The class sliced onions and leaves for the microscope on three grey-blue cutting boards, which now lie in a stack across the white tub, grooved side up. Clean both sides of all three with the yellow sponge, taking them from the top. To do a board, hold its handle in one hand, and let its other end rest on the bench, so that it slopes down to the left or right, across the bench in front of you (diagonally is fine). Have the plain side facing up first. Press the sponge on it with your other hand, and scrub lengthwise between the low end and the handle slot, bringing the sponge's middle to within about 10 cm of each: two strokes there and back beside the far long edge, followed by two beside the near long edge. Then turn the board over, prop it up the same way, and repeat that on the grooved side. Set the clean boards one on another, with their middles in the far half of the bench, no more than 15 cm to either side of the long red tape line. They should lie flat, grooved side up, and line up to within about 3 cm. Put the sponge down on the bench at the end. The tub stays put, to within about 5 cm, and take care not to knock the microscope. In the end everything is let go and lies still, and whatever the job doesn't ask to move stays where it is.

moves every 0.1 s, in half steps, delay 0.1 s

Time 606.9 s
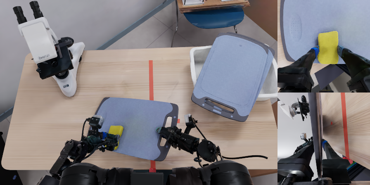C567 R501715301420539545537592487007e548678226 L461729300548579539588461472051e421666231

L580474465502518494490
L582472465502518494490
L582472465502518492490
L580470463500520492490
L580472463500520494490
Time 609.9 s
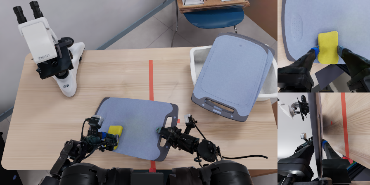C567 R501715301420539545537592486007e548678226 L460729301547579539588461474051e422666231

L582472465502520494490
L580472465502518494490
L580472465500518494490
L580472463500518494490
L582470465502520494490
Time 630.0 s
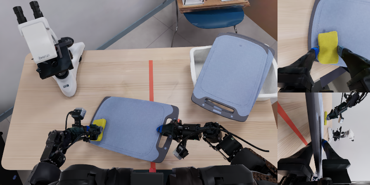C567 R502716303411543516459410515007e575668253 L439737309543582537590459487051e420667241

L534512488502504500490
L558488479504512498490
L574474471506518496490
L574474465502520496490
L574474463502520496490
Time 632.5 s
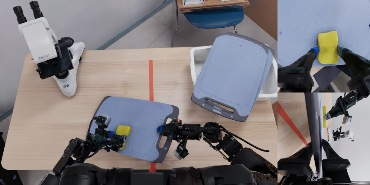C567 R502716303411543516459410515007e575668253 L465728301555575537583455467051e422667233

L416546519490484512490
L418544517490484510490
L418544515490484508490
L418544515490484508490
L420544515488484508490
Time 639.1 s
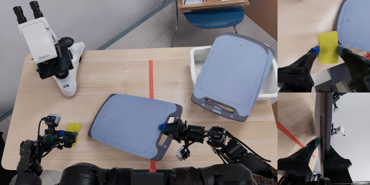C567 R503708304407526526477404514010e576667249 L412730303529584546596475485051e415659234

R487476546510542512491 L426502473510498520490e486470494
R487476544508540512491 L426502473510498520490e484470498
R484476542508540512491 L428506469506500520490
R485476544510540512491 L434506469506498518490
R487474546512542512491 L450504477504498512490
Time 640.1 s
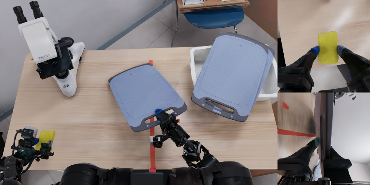C567 R503712324450523583492403522010e559678241 L388729296510582556599499485051e411651233

R493480548512542508491
R495480550512542506491
R495480550512542506491e450516537 Le492488508
R497482548512542506491e453512547 Le492486510
R492492534512528504491 L500502496
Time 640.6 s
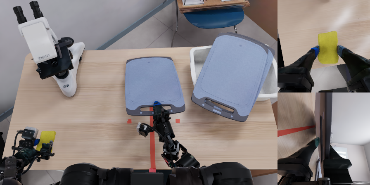C567 R505714334486522596500403522010e546683244 L388730295510582556599499485051e411651234

R484502520512514504491
R484516508512504502491
R490526502510500500491e494500536
R494536496504498498491e502498536
R494538494500494496492 Le494488510
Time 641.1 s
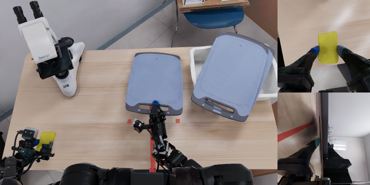C567 R503721335493519598503402520009e540683249 L388730295510582556599499485051e410650234

R496536494492496498492 Le492488512
R494530494488498498493
R490520498492498500494
R490514498494498500494e504498518
R490516496492496498494e506498518
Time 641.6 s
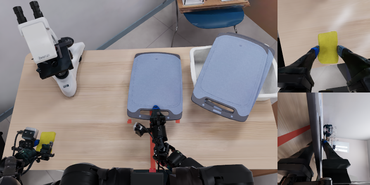C567 R504729333493527596501404527007e539683252 L388730295510582556599499485051e410648235

R492518494492494496494
R494522492490496498494
R496522492490496498494
R498522492490498498493 Le494490510
R496522492490498498493 Le494490510
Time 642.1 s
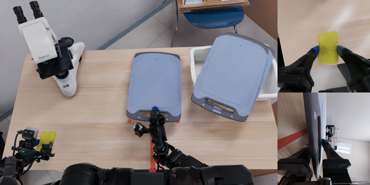C567 R503732333492532595499405532008e540683254 L388730295510582556599499485051e409648236

R496518494490498498493
R496512494494498500492
R494506496
R494504496
R496504496
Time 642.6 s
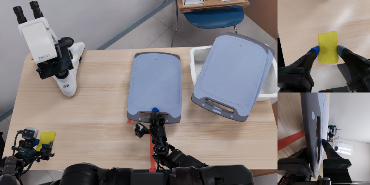C567 R503734332492535593498406535009e539683254 L388730295510582556599499485051e409647237

R496504496
R496504496
R496502498
R496502498
R496502498
hold
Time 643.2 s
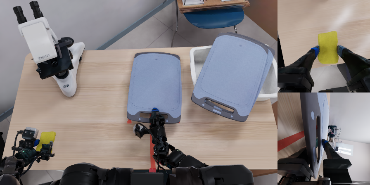C567 R503735332491536593498407536009e539683254 L388730295510582556599499485051e409647237

hold
hold
R498502502492500498514
R498506504484500498500
R504506512476502494521
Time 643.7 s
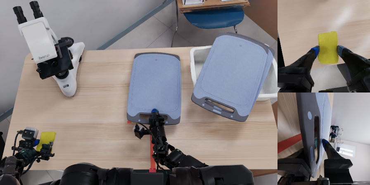C567 R502738331491542590497409542016e539683255 L388730295510582556599499485051e409647237

R510502520472504494511
R512500522470504492527
R514498522470504492522
R516494502468504492530
R518492484468504492519e518496512
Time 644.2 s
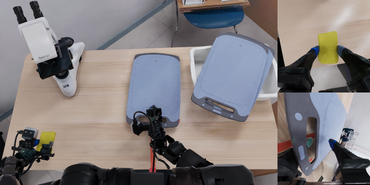C567 R501743330493569572493428569057e540683257 L388730295510582556599499485051e409647237

R516494478466504492522e516496514
R518500480466502490514
R516506494464502492515
R518512506462502492508
R516514512462502492506
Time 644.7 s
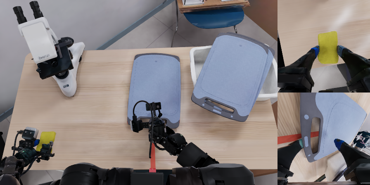C567 R502744323495589545492455589088e540682262 L388730295510582556599499485051e409647237

R516516508462504490500e483478562
R518516500466504490500e487476558
R520514496470500486500
R520494490486500488500
R520474488500500490500
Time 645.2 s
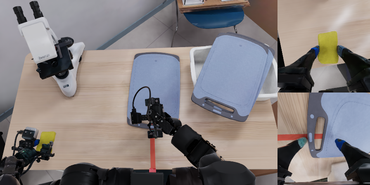C567 R501747321497599514492486599092e537678272 L388730295510582556599499485051e409647237

R520444486518500496500
R522424486532502498500
R528408482532508500500e572504465
R540400480526512500500e570494479
R556408483524510494494
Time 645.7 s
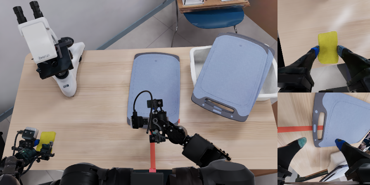C567 R505731316499596529494471596092e547679266 L388730295510582556599499485051e409647237

R560420483522512496494
R570444487518516496493
R580460495518518496500e572470489
R584468497518518494494e576464489
R586468497518514492500
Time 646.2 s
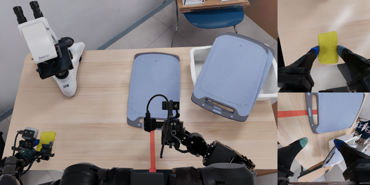C567 R519716312504590543503457590083e562675261 L388730295510582556599499485051e409647237

R580472499520514494495
R584480499518516494500
R586492503518516494495
R588500507518516494500
R590508505516518494494
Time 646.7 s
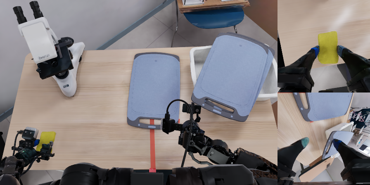C567 R538712312510582556512443581075e577666254 L388730295510582556599499485051e409647237

R586508505516516494500
R562504505512512492500
R556504503510510492500
R552502507510510496500
R560504505510510492500
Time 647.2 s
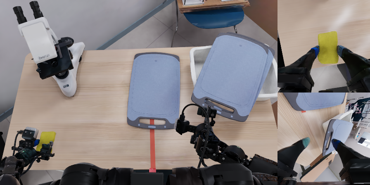C567 R549714313514577562517436575071e583659249 L388730295510582556599499485051e409647237

R548500505508510492500
R540500504506508494494
R536498506508506496494
R536498506506506494500
R532498504506506494500
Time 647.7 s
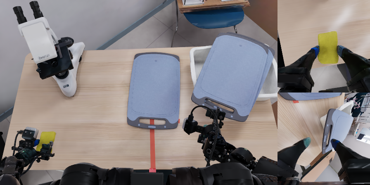C567 R556715313518574565520433571065e585655248 L388730295510582556599499485051e409647237

R530496506506506494500
R532498504506506494500
R530496506506506494500
R524494504504504494500
R516494506502502494500
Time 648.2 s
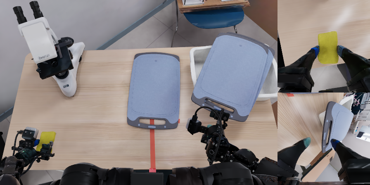C567 R560716313520572566522431569065e586654247 L388730295510582556599499485051e409647237

R514494506502502494500e498502494
R514492506504504496500
R512494502
R512496502
R508496502
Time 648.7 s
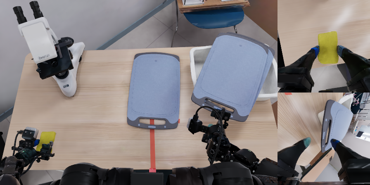C567 R561715314521572567521430568065e586654246 L388730295510582556599499485051e409647237

R506498502
R506498502
hold
hold
hold
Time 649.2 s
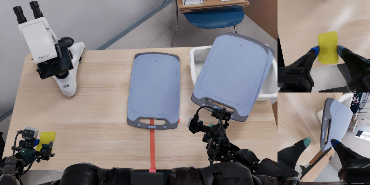C567 R561715314522571567521430568065e585655246 L388730295510582556599499485051e409647237

hold
R512520518
R522542536
R524546540
R520540536
R510542522
R502548510
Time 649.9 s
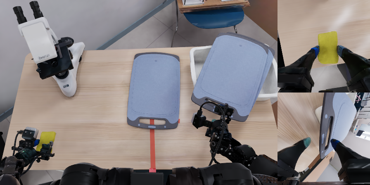C567 R567724321523570567521429567065e583659248 L388730295510582556599499485051e409647237

R496536502
R496518500
R490510488
R484508478
R478508466
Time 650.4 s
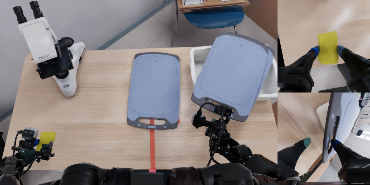C567 R568728322524569568521428566065e581662248 L388730295510582556599499485051e409647237

R471510456494498502500
R471514452494496502500
R469518450494496502500
R465522436492498502500
R457528423492498504500
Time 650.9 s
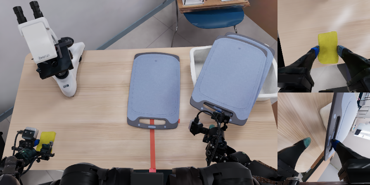C567 R565728315525567570520426564065e581662245 L388730295510582556599499485051e409647237

R451528415490496506500
R451526413486496506500
R461526430484498504500
R471506448486498504500e500496480
R480484460486498504500
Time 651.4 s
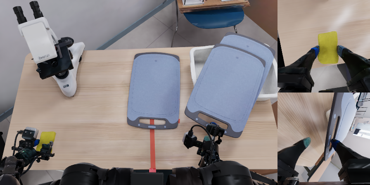C567 R558728304525566571520425563066e581661241 L388730295510582556599499485051e409647237

R488464474488498504500
R494446494
R496458506
R494484504
R496500498
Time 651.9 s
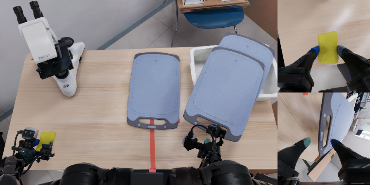C567 R557720300523570567521429567065e584657240 L388730295510582556599499485051e409647237

R496500498
R496500498
R496500498
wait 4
R502502506506500498500
R504502512512500496500
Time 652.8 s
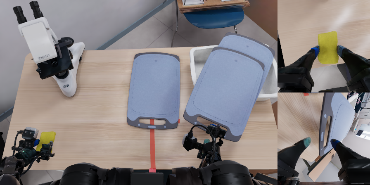C567 R556720300523570567521429567065e583657240 L388730295510582556599499485051e409647237

R508504520520500492491
R510506526528500490491
R510510530530502490488
R512508532532502490493
R512506534532502490490
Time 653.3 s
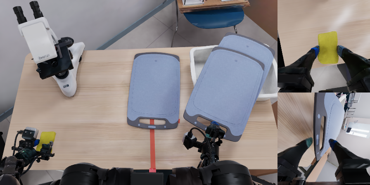C567 R559720307528552580515415550052e580662239 L388730295510582556599499485051e409647237

R512508532532502490493
R510506534532500490489
R512506534532500488493
R512506530528502490476e456536495
R508506526524502492479e454534493
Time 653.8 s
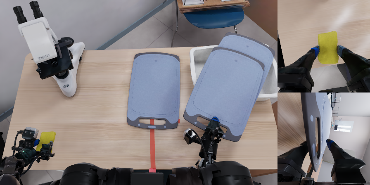C567 R561720316532523592506403522029e572670239 L388730295510582556599499485051e409647237

R510504514514504496471
R508504504504502496482
R504502504502500498492
R502500504500500500492
R502478504502500500492e494498478
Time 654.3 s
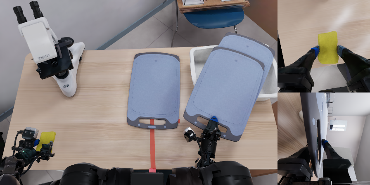C567 R562720317533516593504401515009e567673238 L388730295510582556599499485051e409647237

R502458504506502500492e500492470
R502424500512502502492
R498400502516500502493
R496388504520498500493
R490388504520494500494e518474472
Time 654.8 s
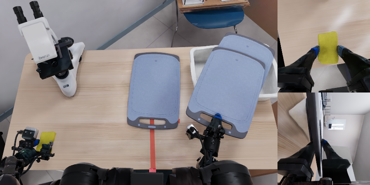C567 R563709316536514592505401514007e570670233 L388730295510582556599499485051e409647237

R472400506522482500494e518474476
R458418502520472500493
R438446497514460500492
R426456495512454500492
R420462493512452502492
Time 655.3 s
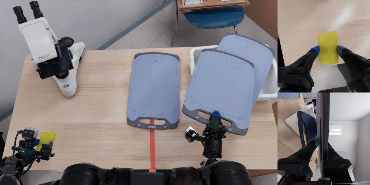C567 R555696315519511598503401511009e576663229 L388730295510582556599499485051e409647237

R422464491512452502492
R426464489510454504492e514480500
R426462489510454504492e512482500
R430464491510456504492
R434466493510456504492
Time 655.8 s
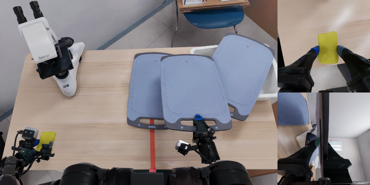C567 R537695311481514597499401514009e580658230 L388730295510582556599499485051e409647237

R438476493510456506491
R440484493510454506491
R448494493510454504491
R456494499512458504491e496512514
R458494502512458504491e490520512
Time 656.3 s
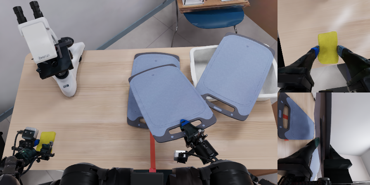C567 R524699308446518582493402518010e583656236 L388730295510582556599499485051e409647237

R458494504512458506490
R460494506512460506490
R458496504510462506490
R454498501510460506490
R456496499508460508490
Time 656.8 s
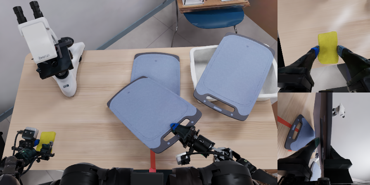C567 R512707305419522554485403517010e581661241 L388730295510582556599499485051e409647237

R470486506510476508490
R474482510510482508490e480524512
R474484510510482508490e478526512
R472486506510478510490
R478486506508484508490
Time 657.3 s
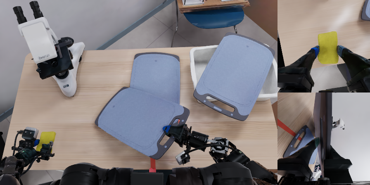C567 R507710303410522537482403515010e577666245 L388730295510582556599499485051e409647237

R484484508508490508490
R482486504506490508491
R480488502506488508491
R478490500506486506491
R480490498506484506491
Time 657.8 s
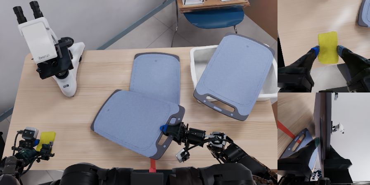C567 R504711304407522529481403513010e575668248 L388730295510582556599499485051e409647237

R484488500506490506491
R490486502504496506491e490508500
R492484504504498506491
R492484504506500506491
R492486502506500506491
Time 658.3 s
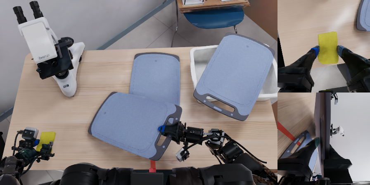C567 R503712303405522524481403512010e573670250 L388730295510582556599499485051e409647237

R492484502506500506491
R494484502504500506491
R494486504504500506491
R496488504504500506491
R498490504
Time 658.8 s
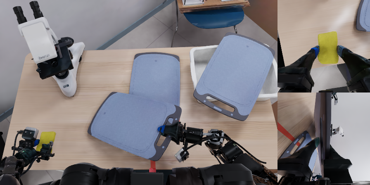C567 R502711303405520523482402511010e573670250 L388730295510582556599499485051e409647237

R500494506
R502498504
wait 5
R500510502500500498491
R500520502498500496491
R498520498488500492491
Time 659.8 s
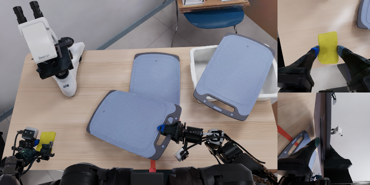C567 R502711304405519525483402510010e573670250 L388730295510582556599499485051e409647237

R496512494480502488491
R498496492468504486491
R502488488460506484491
R502480484458506486491
R502480484458506488492
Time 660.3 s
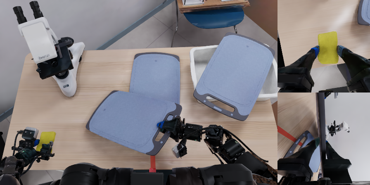C567 R502708306408530526478408531009e576668250 L388730295510582556599499485051e409647237

R502480484458506494492
R504480484458508500493
R504484482460510506493 Le496492510
R502486482460512508494 Le496492510
R502488482458512508494
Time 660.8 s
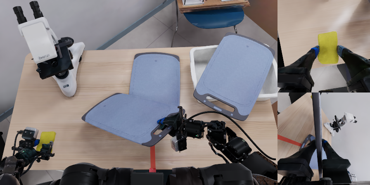C567 R502701306410534526488422561007e579664249 L388730295510582556599499485051e409646237

R502488482460510508494
R502490482460510508494
R502492478458508510494
R500494476458508510494
R498494474458506510494
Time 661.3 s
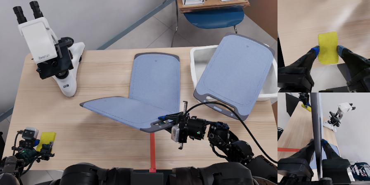C567 R502694306410530531509443582007e580663246 L388730295510582556599499485051e408646238

R498498472458506508494
R498500472456504509494e516480500
R496502470456504509494e518476504
R496504468460502508494
R494508468460504508494
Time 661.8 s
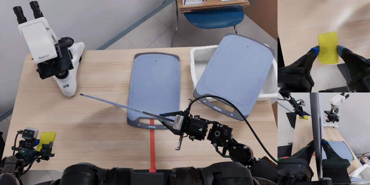C567 R503689307411527535529474592007e582661245 L388730295510582556599499485051e408646238

R494510468458504510494
R496512470460504508494e512484500
R496514472462504508494e512482504 Le496494510
R494518470462502510494 L502498506e496492510
R492522470462502510494 L506498508
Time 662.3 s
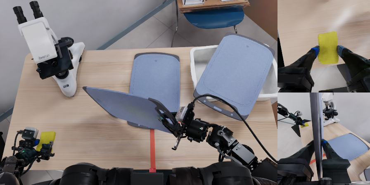C567 R503687306412527540544509590007e583659244 L388730295510582556599499485051e408645239

R494524470462504510494 L522490526498502494490
R492526472462504512494 L532486538496502492490
R490530470464502512494 L543478554496502490490
R492532472464504512494 L547476557496502490490
R494534476464506512494 L547472563498502490490
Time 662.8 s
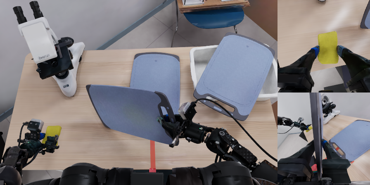C567 R502691305414529542551541575007e582660243 L395727302515584552598493484051e408645241

R494536476464506514494 L547472563498500488490
R492538474464506514494 L547472563498500488490
R492540474466506512494 L551474561498502488490
R492542476468506512494 L551478561498502488490
R492546478466506514494 L553482559498500488490
